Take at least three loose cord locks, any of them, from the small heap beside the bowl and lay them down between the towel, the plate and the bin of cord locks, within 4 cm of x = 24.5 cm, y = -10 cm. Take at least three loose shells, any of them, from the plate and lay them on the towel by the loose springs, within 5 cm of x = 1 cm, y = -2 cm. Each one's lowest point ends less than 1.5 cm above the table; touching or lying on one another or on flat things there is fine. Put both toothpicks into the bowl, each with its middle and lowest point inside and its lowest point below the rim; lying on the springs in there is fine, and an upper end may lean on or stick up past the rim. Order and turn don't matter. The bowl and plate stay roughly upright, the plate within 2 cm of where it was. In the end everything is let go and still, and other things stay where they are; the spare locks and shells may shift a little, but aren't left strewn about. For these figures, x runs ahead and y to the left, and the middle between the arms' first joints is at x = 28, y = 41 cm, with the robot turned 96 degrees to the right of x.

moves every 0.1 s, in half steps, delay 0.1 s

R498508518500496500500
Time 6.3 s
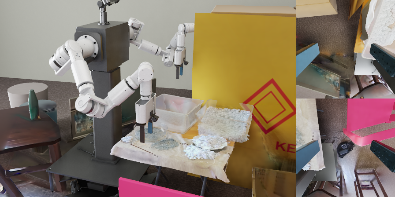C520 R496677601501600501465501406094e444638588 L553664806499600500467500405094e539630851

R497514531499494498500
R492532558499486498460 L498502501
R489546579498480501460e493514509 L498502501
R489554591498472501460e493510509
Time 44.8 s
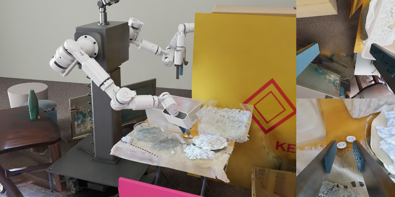C520 R555715691542582539569499428028e464642624 L553664806499600500468500405094e539630851

R568450424500522500500
R568466417500522500500
R565480416499522498500
R555488431500516500500
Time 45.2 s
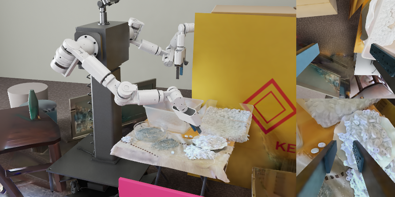C520 R571705672549582530555498417028e469634622 L553664806499600500468500405094e539630851

R546492445500510500500
R530498461500508500500
R519502476
R509504490
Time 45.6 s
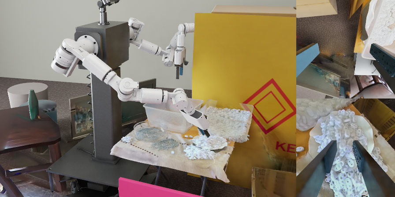C520 R577705663550582527550497414028e472630623 L553664806499600500468500405094e539630851

hold
R500510500
R500522500
R500514500
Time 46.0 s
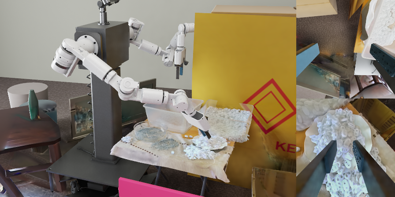C520 R579707662550582526550497414028e472630624 L553664806499600500468500405094e539630851

hold
R500510500
R500522500
R499514503
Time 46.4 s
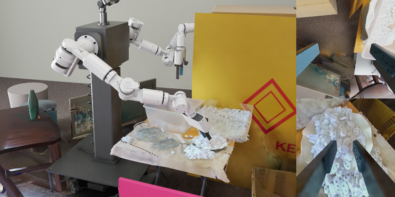C520 R579709662551582526550497414028e472630625 L553664806499600500468500405094e539630851

hold
hold
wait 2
R501510502
R501520504
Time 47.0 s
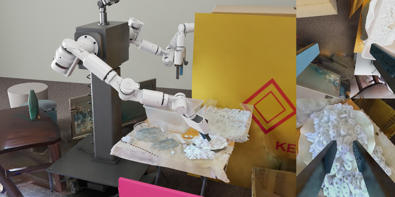C520 R579711662550582526550497414028e472631626 L553664806499600500468500405094e539630851

R501512504
hold
R500500500500500500471
R500500500500500500471
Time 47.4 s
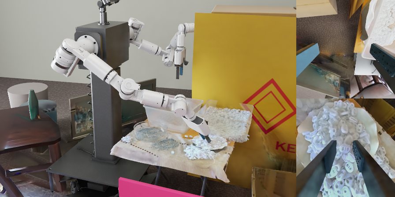C520 R579713663550582527550497414024e473631628 L553664806499600500468500405094e539630851

R500500500500500500481
R500500500500500500481
R500500500500500500481
hold
R497488497
R492478496
R456484484
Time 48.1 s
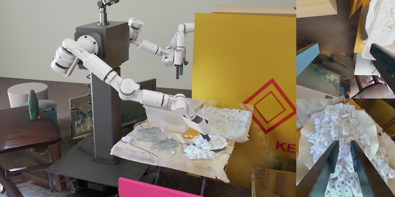C520 R579711663551582527550498413020e471632625 L553664806499600500468500405094e539630851

R424490473
R394506460
R376512454
R370522454
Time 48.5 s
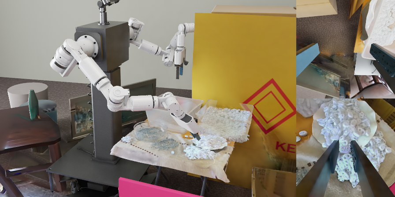C520 R561708658551581528550498413020e458639607 L553664806499600500468500405094e539630851

R371526458
R389532464
R404534476e417520460
R434530484e439518478
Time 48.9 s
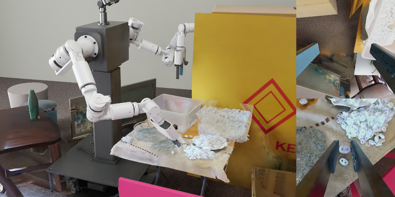C520 R535714650550582527550498414020e439643591 L553664806499600500468500405094e539630851

R457530488
R478522493
R489518498
R496508500500502500514
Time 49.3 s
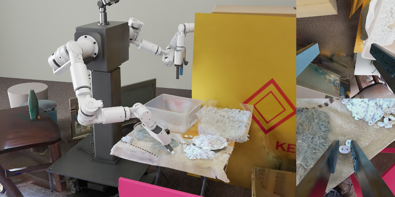C520 R527719649551582527550498413020e431645588 L553664806499600500468500405094e539630851

R500502500500500500509
hold
hold
hold
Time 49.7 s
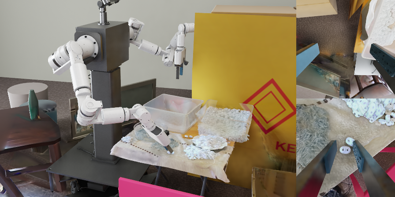C520 R527720648551582527550498413029e430646588 L553664806499600500468500405094e539630851

hold
R492490503501504502500
R487480505501506502500
R458478518501516508500
R428482529500530517500
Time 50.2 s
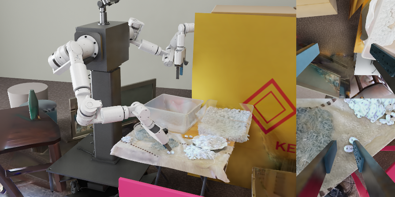C520 R524717650550583525545500411029e430646589 L553664806499600500468500405094e539630851

R415490536501540525500
R408494540502548529500
R409496542502550529500
R414498538502552529500
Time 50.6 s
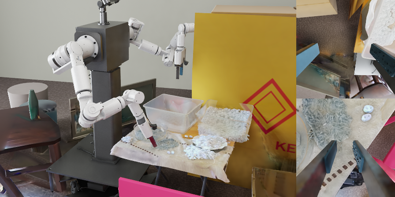C520 R505715657538592511512507401029e431652596 L553664806499600500468500405094e539630851

R416498539503552531500e535520562
R417498541503550531500e537516559
R424492554502548529500
R427488567503550531500
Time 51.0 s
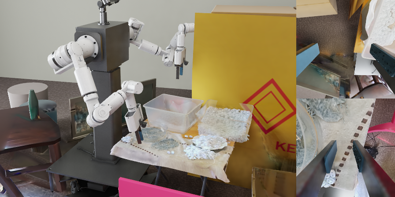C520 R486715666519598501470507405029e437658611 L553664806499600500468500405094e539630851

R440488569503540525500
R452490567502528518500
R466498547502518512500e513500536
R478502532502510506500e513494512
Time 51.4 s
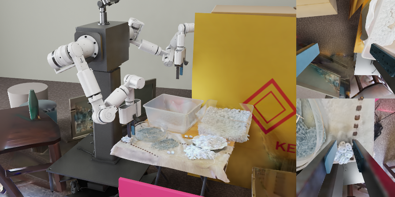C520 R474713680502600500444501417029e440662628 L553664806499600500468500405094e539630851

R490502514
hold
R500512500
R500522500
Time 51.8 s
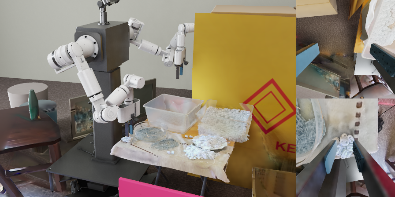C520 R472714682500600501441500419029e441662629 L553664806499600500468500405094e539630851

R499514498
hold
R500510500
R501522502
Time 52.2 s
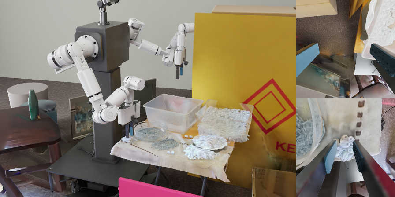C520 R472716682500600501441501419029e440662629 L553664806499600500468500405094e539630851

R500514500e505496490
Re509494490
hold
hold
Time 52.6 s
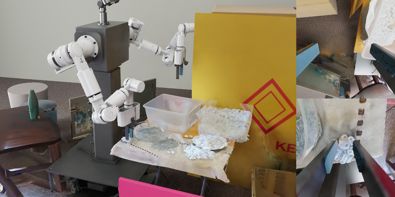C520 R472719682500600501441500419029e440662628 L553664806499600500468500405094e539630851

hold
R502508499500504500500
R506518498500506500500
R502512499
hold
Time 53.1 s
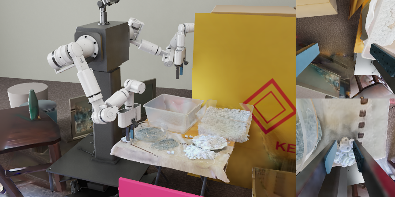C520 R473720682500600501439500421029e440662627 L553664806499600500468500405094e539630851

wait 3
R500502500
hold
hold
R500500500500500500471
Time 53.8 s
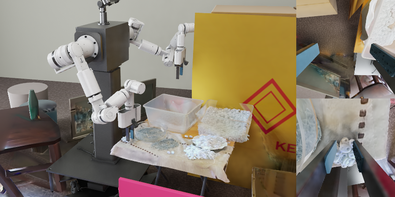C520 R473721682500600501439500421029e439662627 L553664806499600500468500405094e539630851

R500502500500500500471
R500502500500500500481
R500500500500500500481
R500500500500500500481
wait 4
R502488499
R502476499
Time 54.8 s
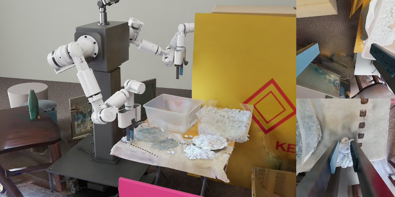C520 R473721682500600501439500421019e440662627 L553664806499600500468500405094e539630851

R521464482499490496490
R541452466499482492490
R563446447501470485490e543452431
R579442432501458478490e540438406
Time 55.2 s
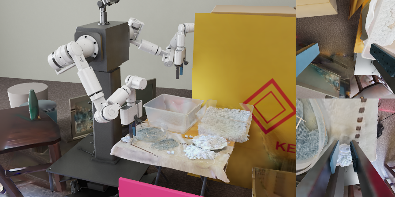C520 R479712677504600501448503415019e444658622 L553664806499600500468500405094e539630851

R595450439500452477490
R607460454501448474490
R613480484500448472490
R613498505501446474490
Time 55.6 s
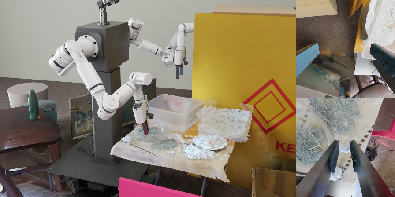C520 R500703666522597507486510401019e450646606 L553664806499600500468500405094e539630851

R610510528501444474490e514476486
R604520538501446474490
R602526550503446473490
R603530554503448473490
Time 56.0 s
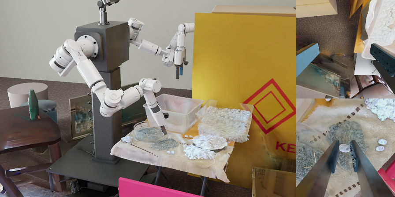C520 R524706673535591520532509406019e454642605 L553664806499600500468500405094e539630851

R601532554502452476490
R601534554502456478490
R582532549503466484490
R566532542503478490490
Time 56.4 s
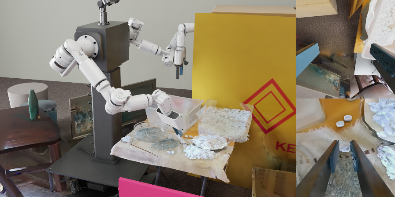C520 R545715684541584535565500424019e459642613 L553664806499600500468500405094e539630851

R548524531502488495490
R532520522501494497490
R521514516
R510510511
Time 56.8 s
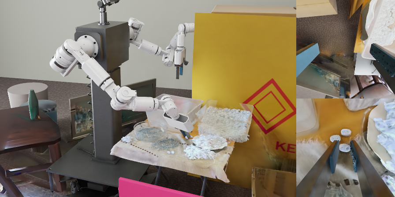C520 R555720689541582540572498430019e464642624 L553664806499600500468500405094e539630851

R505504507500500500514
R501500502500500500509
hold
hold
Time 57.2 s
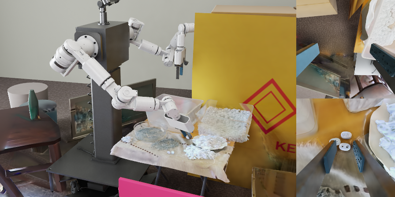C520 R556721690541582540572498430029e464642626 L553664806499600500468500405094e539630851

hold
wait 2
R497484497
R493468492
R508452482501510497500
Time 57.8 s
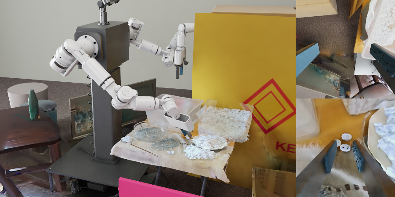C520 R556718690541582540572499430028e465641624 L553664806499600500468500405094e539630851

R525440476501518497500
R564450453500528496493
R599462434504538492493
R595474439504534492500
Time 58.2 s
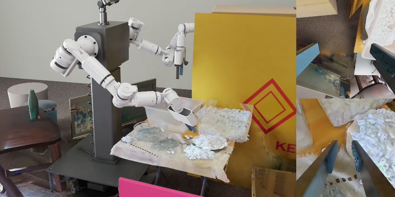C520 R565708682549580533558498418023e467637622 L553664806499600500468500405094e539630851

R580482451502526495500
R556494467501516497500
R535502481501508497500
R516504492
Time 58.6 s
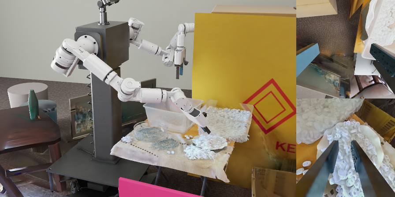C520 R581705672557578525543497410022e472632627 L553664806499600500468500405094e539630851

R504500500
R501510502
R500522500
R502512499
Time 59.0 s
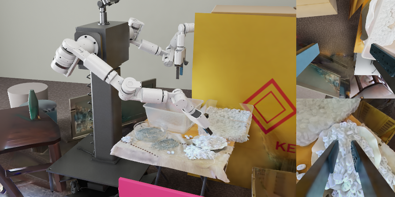C520 R583706671558578524542497409022e472632629 L553664806499600500468500405094e539630851

hold
R501510502
R500524500
R500514500
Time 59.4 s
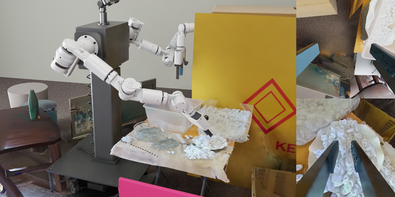C520 R583709671558578524542497409022e472632630 L553664806499600500468500405094e539630851

hold
hold
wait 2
R500508500
R500518500
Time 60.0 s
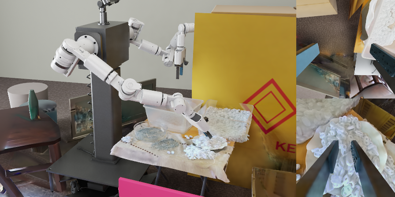C520 R583710671558578524542497409022e472633631 L553664806499600500468500405094e539630851

R499512503
hold
R500500500500500500478
R500500500500500500478
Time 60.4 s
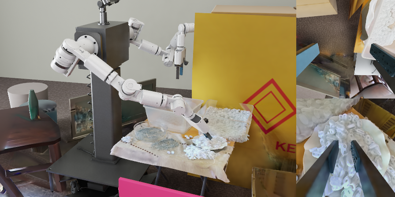C520 R583712671558578524542497409017e472633632 L553664806499600500468500405094e539630851

R500500500500500500488
R500500500500500500488
R500502500500500500488
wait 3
R497488499
R495476498
R464478483
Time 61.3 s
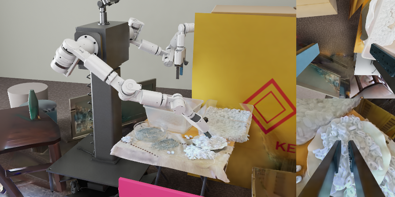C520 R582711672558577525541498409012e471634629 L553664806499600500468500405094e539630851

R431482470
R403492457
R384506445
R378518447
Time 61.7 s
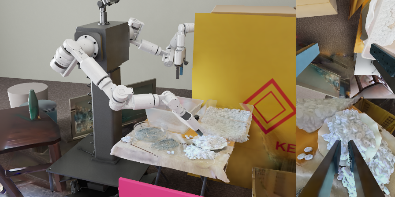C520 R567706666559577526542498409012e460639611 L553664806499600500468500405094e539630851

R377524449
R378528453
R379530455
R397530459
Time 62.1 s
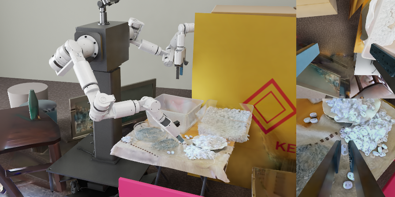C520 R540711656558577525542498409012e441643593 L553664806499600500468500405094e539630851

R415532465e424508466
R440530475e444508480
R458526484
R478520491
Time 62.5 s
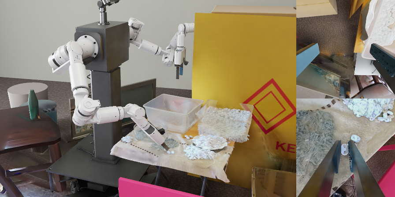C520 R523718650557578525542498409012e426645585 L553664806499600500468500405094e539630851

R490516495
R495508498498500501514
R498502501498500501509
hold
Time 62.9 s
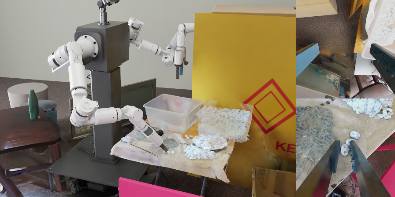C520 R522719649558578524542497409020e424645585 L553664806499600500468500405094e539630851

hold
hold
hold
R499490498
R497478499
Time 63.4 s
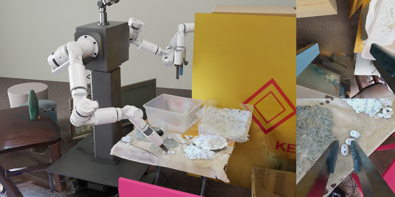C520 R521719649558578524542497409021e424644584 L553664806499600500468500405094e539630851

R485458495500500500519
R474442488500500500519
R468444484500500500509
R467450485
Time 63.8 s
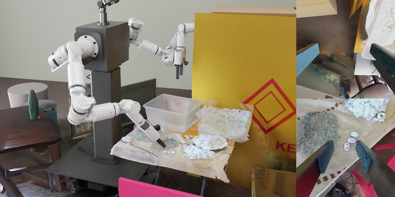C520 R517710648558578525542498409040e422640580 L553664806499600500468500405094e539630851

R476464487
R488474490e501466478
R493488494e505474485
R499496498
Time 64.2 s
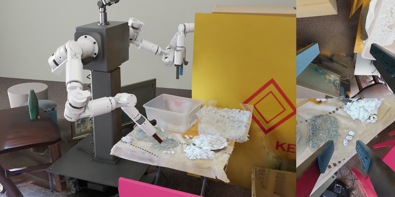C520 R513703645558578524541497409040e420635575 L553664806499600500468500405094e539630851

hold
hold
hold
hold
